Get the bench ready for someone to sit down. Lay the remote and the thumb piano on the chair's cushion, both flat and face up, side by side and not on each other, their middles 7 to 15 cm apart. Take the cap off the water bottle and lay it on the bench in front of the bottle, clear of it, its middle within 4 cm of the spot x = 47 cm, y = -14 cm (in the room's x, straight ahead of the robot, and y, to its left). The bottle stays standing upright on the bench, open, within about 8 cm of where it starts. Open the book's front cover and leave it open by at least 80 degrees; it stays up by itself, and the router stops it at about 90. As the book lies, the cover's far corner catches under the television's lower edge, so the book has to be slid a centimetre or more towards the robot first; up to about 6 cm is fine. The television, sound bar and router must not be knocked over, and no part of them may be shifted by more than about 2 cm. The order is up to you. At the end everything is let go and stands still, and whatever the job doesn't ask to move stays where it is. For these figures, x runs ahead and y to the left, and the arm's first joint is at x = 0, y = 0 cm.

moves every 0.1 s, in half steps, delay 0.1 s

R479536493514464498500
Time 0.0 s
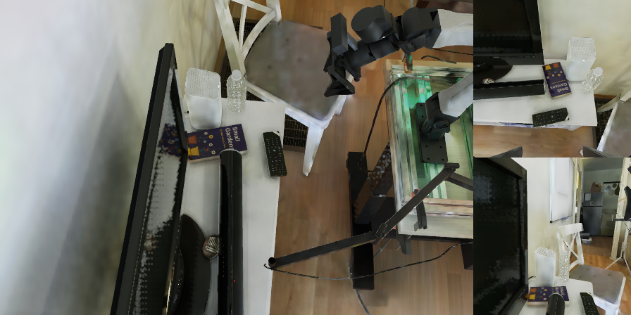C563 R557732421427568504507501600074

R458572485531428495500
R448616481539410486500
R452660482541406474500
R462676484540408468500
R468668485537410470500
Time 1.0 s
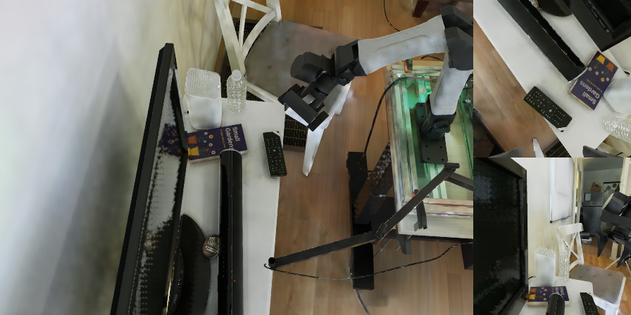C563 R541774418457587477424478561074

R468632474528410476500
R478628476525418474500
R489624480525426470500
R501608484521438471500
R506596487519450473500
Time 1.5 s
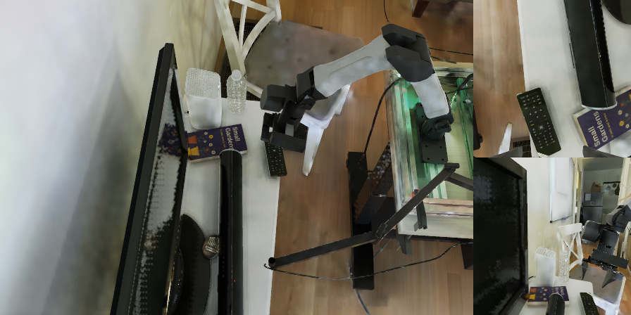C563 R529796414476594475403480515074

R518578491516462476500
R523566494514470478500
R533550497509480479500
R535540498507486481500
R536536500505492483500
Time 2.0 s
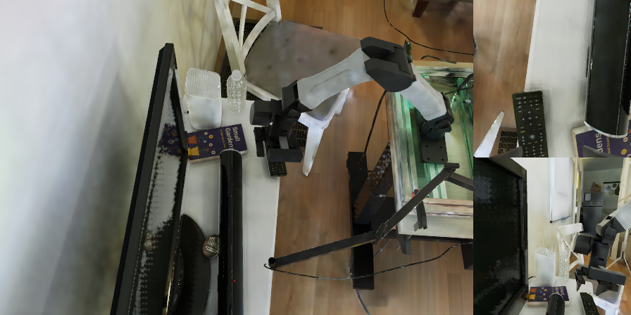C563 R526804413485596478402483495074

R536534500503494482500
R537534498503494482500
R537534498503496482500
R535532500503496482500
R525522498502498488500
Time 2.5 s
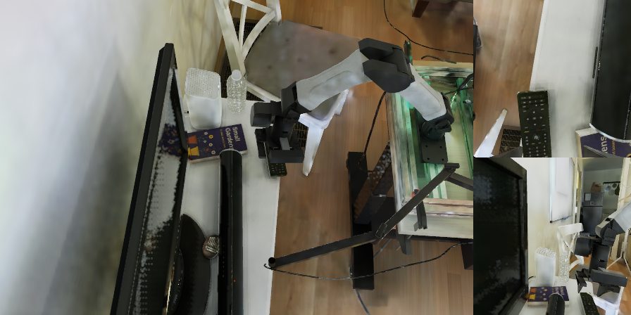C563 R528806413489597478401487492074

R512510498501498494500
hold
R496496499
R496496499
R496496499
R496496499
R496496501
R496498499
R496498499
R496496499
R496498499
R496498499
R496498501
R496498499
R496498499
R498498500
hold
R501522494500500498500
R506546487501498494500
R509568479502498490500
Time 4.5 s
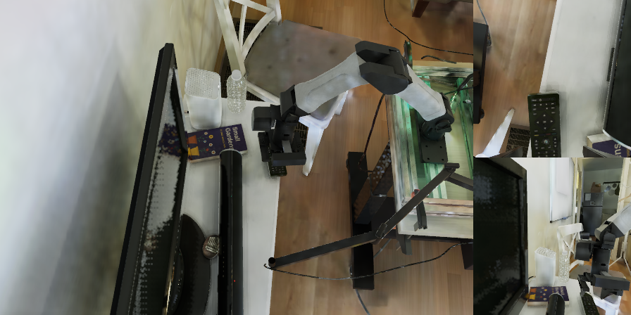C563 R530809412494598479401492491074

R514584478500496488500
R511578484500498488500
R506562489501500492500
R497546493501500496500
R497540493
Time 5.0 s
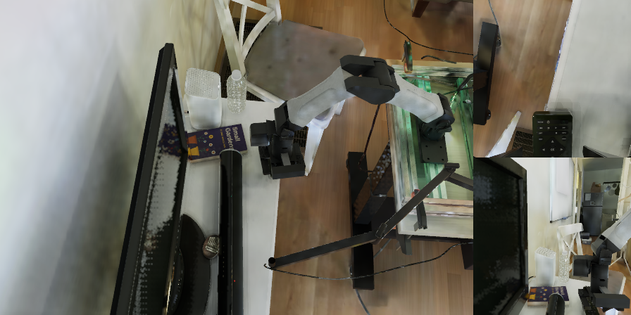C563 R533821409502598480401500487074

R497542493501500496500
R501544494
R503536496
R507524497
R504516499500502498460
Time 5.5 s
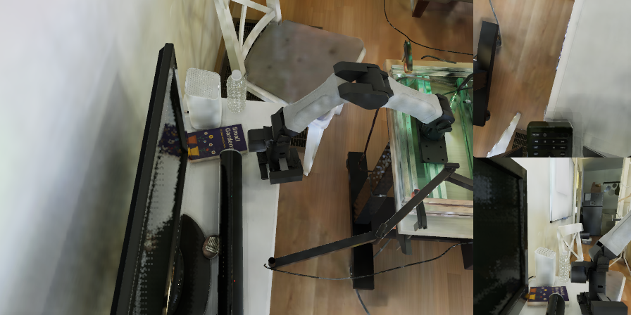C563 R532826408504598480401501486074

R502514500500502498460
R502516500500502498460
R504514501500502498460
R506514501500502498460
R506514501500502498460
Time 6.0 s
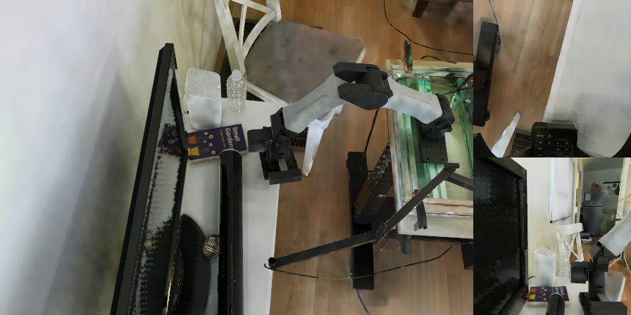C563 R532826407504598480401501487052

R506514501
R506514501
R506514501
R506514501
R506514501
R506514501
R506514501
R506514501
R506514501500500498516
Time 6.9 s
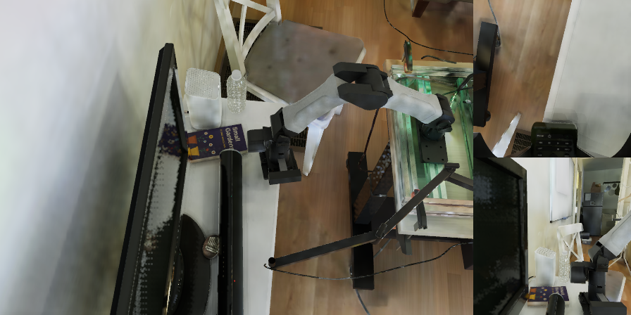C563 R532826407504598480401501488052

R506514501500500498516
R506514501500500498515
R506506501
R498492500
R496488499
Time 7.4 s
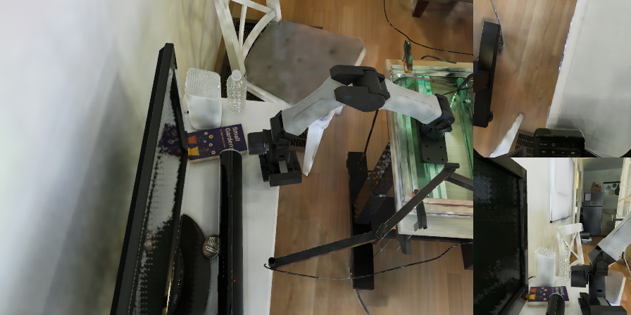C563 R533829408506598480401503488065

R496488499
R496488499
R496488499
R496488499
R496488499
R498488500
R498488500
R498490500
R498492500
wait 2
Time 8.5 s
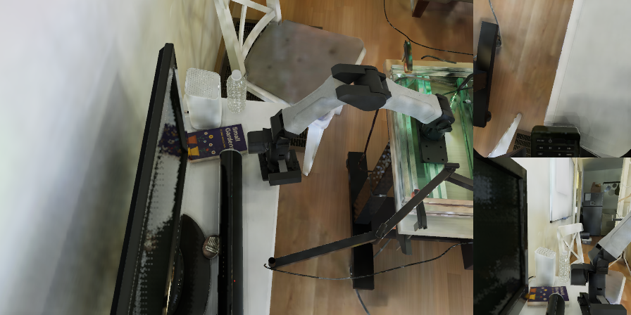C563 R532828407504598480401502488065

R504502501
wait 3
R500500500500500500495
R498502500500500500495
R498502500500500500460
R498502500500500500460
R498502500500500500460
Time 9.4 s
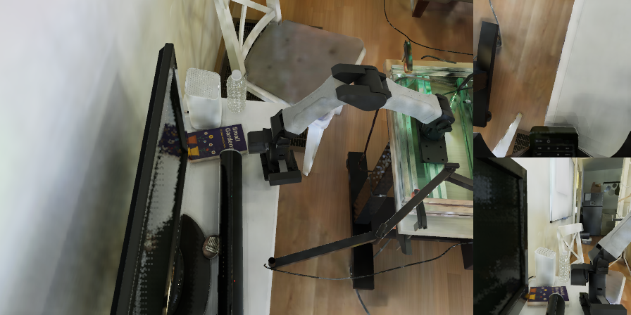C563 R533828407504598480401502488052

R498502500500500500460
R498502500500500500460
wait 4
R508460491494506497490
R519420481489512494490
R499378469473532502490
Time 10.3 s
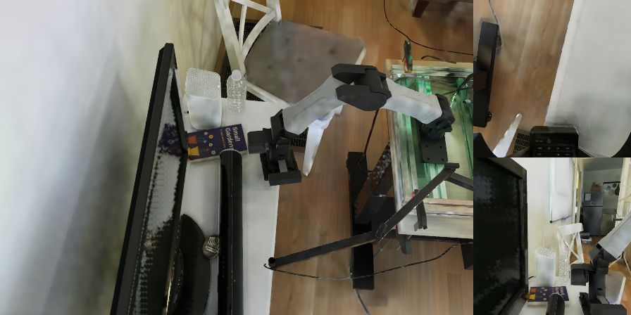C563 R533826407504598479401502489051

R476344458460548512490
R453344454446564520490
R449362453438572520490
R445380463434576520490
R438390470432578521490
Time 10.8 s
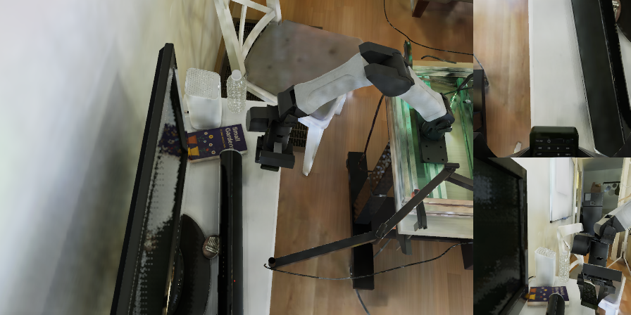C563 R525798399481588457403491524051

R430386466431578525490
R423376463430580531490
R402372456428578543490
R382368452429576553490
R359378443434566566490
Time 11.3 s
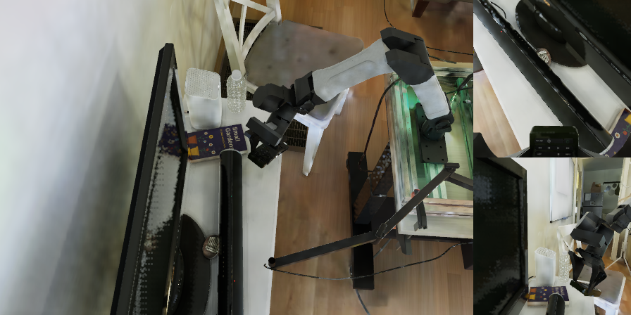C563 R515784394449569448426495567051

R344386436441558577490
R340398427448554583490
R343424430450552581490
R354466436455552566490
R358476440456552560490
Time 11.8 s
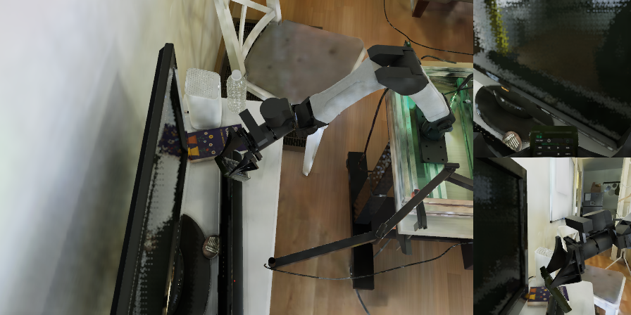C563 R490772379414526457454495589051

R383472422460546548490
R413470401463538541490
R452480385468530525490
R478498377471524514490
R494512373474518508490
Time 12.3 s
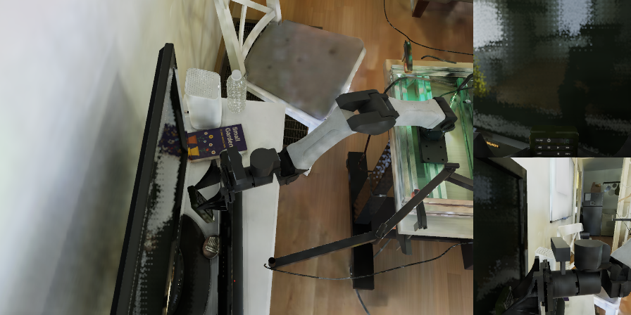C563 R473775356403502474474505596051

R498522376477512504490
R497550404484510499490
R497574431490508496490
R495596467495510493490
R494608485499508494490
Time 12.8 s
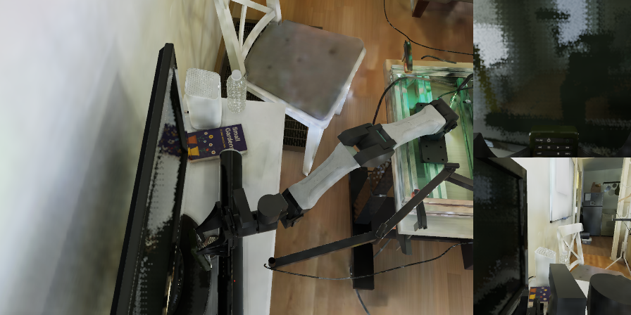C563 R474778327403493476475516596051

R494598499501508494490
R494580501501506496490
R493546505
R493518505
R495502503
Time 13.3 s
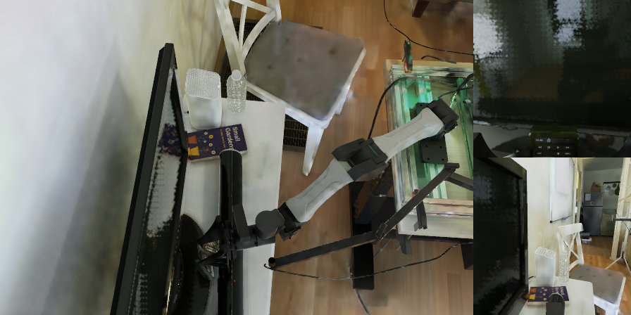C563 R474792328402497479479515597051

R496500501
R496500501
R496500501
R498504502
R499512504
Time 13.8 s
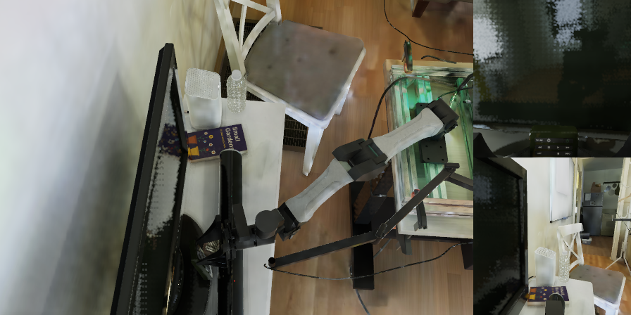C563 R473791327402496480479516597051

R501516504
R499512504
hold
R498490502
R496484501
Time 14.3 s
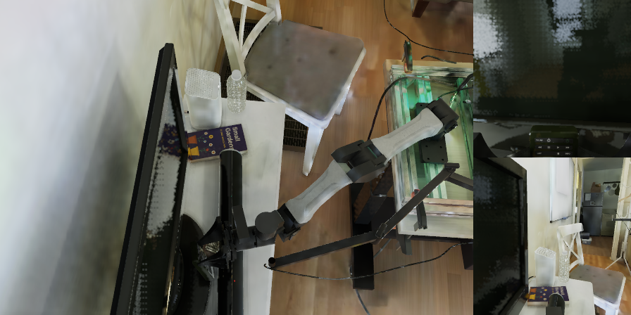C563 R474794328402497480480516597051

R496484501
R496484501
R498486500
R498488500
R498488500
R498490500
R498490498
R500490498
R500490500
R500492500
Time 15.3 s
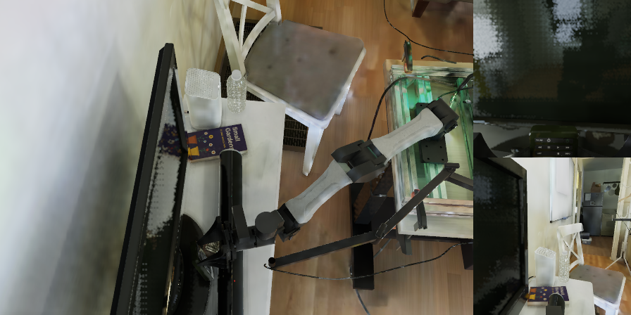C563 R474794328402497480480516597051

R500494500
R500496500
R500496500
R500502500
R500506500
R500512500
R500516500
R500520500
R500524500
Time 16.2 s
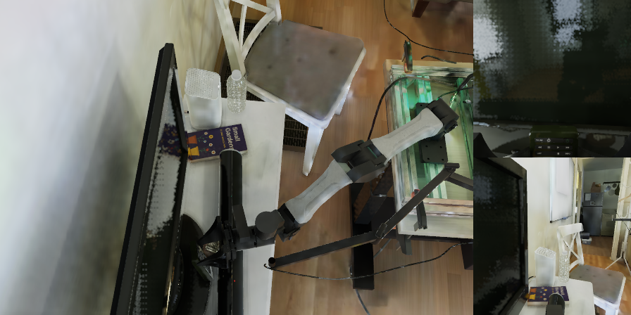C563 R473792327402496480479516596051

R502534502
R504546503
R506556503503500494490
R508564503503500492490
R508562503505500493490
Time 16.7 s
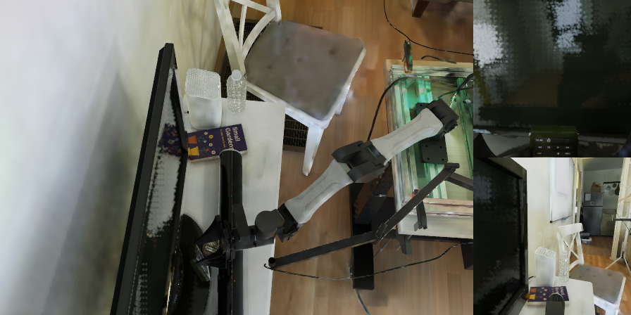C563 R473790327402493480479517596051

R507560505503500494490
R505554505503500494490
R505554505
R506552503
R506552503
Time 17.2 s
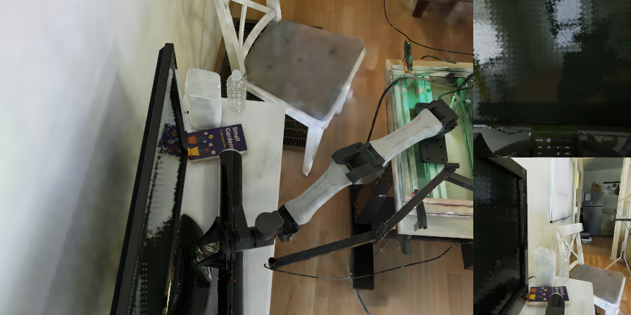C563 R473793327402493480479517596051

R506554503
R508556503503500494490
R508558503505500495490
R507560505505500495490
R507556505505500495490
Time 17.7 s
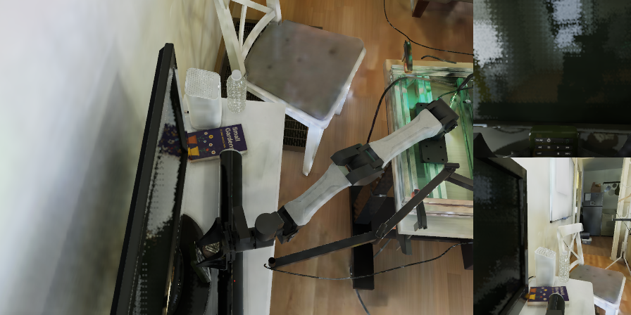C563 R473795327402493480479517596051

R507550505505500495490
R507546505505500495490
R506542503503500494490
R506542503503500494490
R506542503505500495490
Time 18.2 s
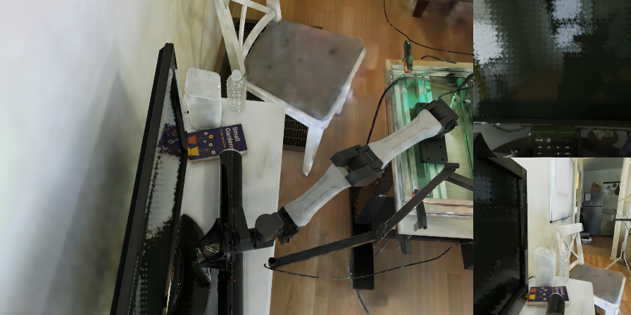C563 R473796327402493480479517596051

R507542505505500493490
R500500500500500500490
hold
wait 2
R505498517502510498490
R510496536503520496490
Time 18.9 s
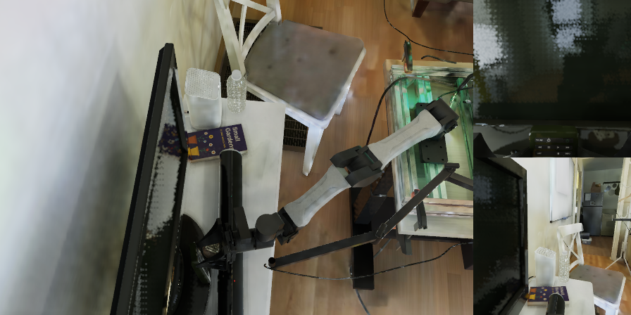C563 R473796327402491480479518596051

R517498545506522491490
R517500547510522485490
R510500548515516484490
R506500552514512486490
R502500553516506488490
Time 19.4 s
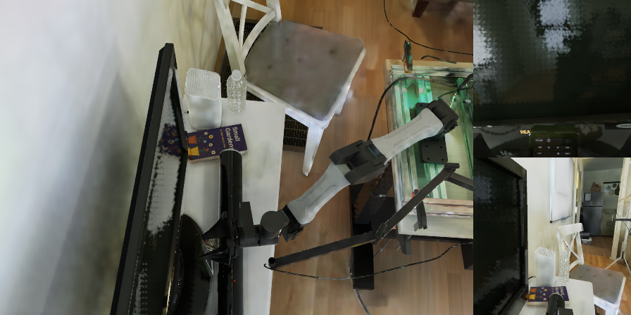C563 R476796333401493488487519597051

R497500558516504488490
R491500567516504488490
R488502573516502488490
R488500563518496491490
R492496549518488491490
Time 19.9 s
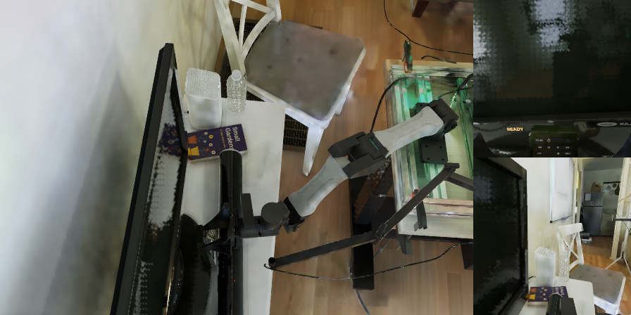C563 R476798342401497490490516598051

R494488536515476492490
R497484530513466492490
R494486538511460494490
R491488545511456494490
R491488553509456495490
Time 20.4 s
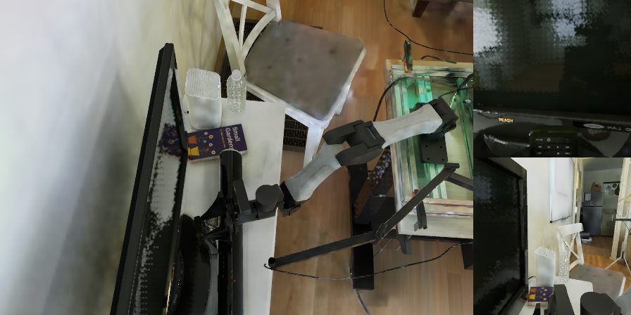C563 R475798348403500475475513596051

R493488554509456495490
R493486554509464495490
R493486554509470495490
R491482545509488497490
R488480539509504497490
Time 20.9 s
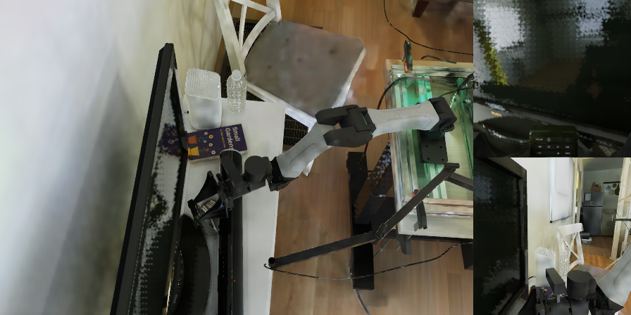C563 R472798360409500458458513590051

R496482512511520498490
R506486491513532496490
R511488484517544497490
R519492469519546495490
R523494459517546495490
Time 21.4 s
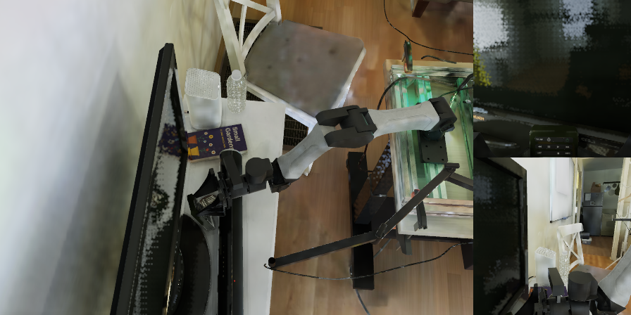C563 R471799361403500474475507596051

R523494459515544492490
R518492464513540494490
R511492469511536494490
R504490478509528497490
R502494486508520499490
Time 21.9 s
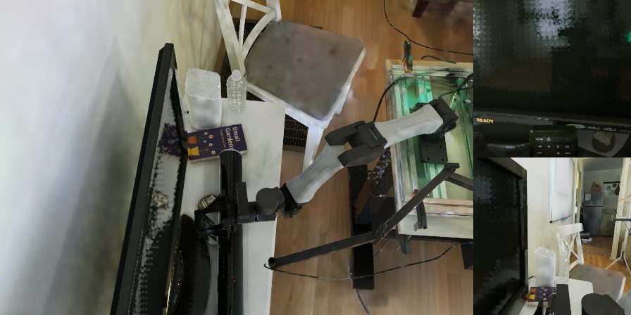C563 R475798351400502492492502600051

R500500498509514497490
R501504504507510497490
R499500504507506497490
R498494500504504499490
R499492496
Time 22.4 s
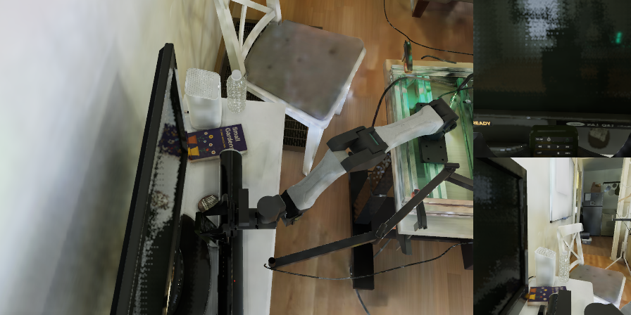C563 R475798350400502499499501600051

R499490496
R499492494
R501494494
R501494494
R499492496
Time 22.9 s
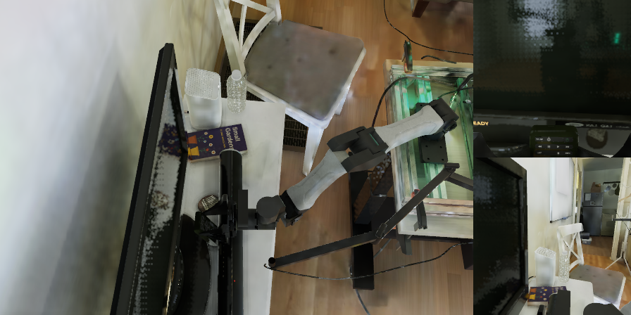C563 R475798350400502500500499600051

R498492498
R498492500
R498492500
R498492500
R498492500
R498492500
R498492500
R498492500
R498494500
R498494500
R498494500
R498494500
R500496500
R500496500
R500496500
R500492514492498501490
R502488527484498501490
R503488541482498501490
R504482551479500503490
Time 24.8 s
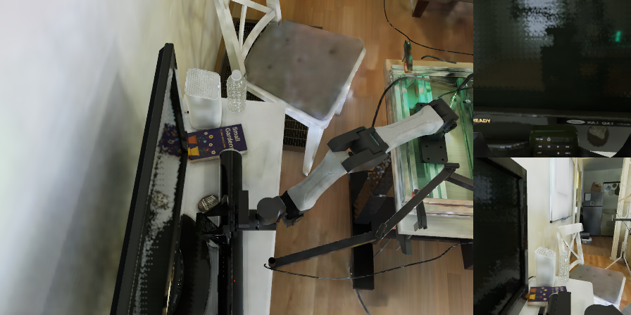C563 R476799350400503500500500600051

R503480559483500503490
R504482561487500504490
R507484558491500505490
R507486554493498503490
R510488552493498503490
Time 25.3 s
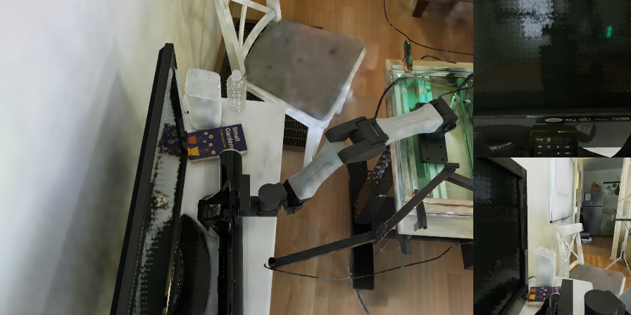C563 R477799360400504502502506600051

R509492554
R507496542
R506498527
R506498515
R507498509
